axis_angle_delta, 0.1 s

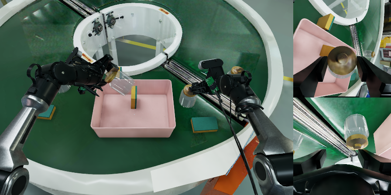R 525 -237 125, 60 9 -80, -19 98 -3, 69. L 495 118 221, 59 -47 -66, 28 -65 71, 58. Camera 16 5 756, 58 -2 -81, -1 -100 2

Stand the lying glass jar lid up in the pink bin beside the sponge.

right position: 0.6 0.5 0.7; rotation: 0.68 -0.72 -0.15 2.9; gripper: 7.1
left position: 1.5 -0.6 4.1; rotation: 0.67 -0.57 -0.47 27.3; gripper: 5.3
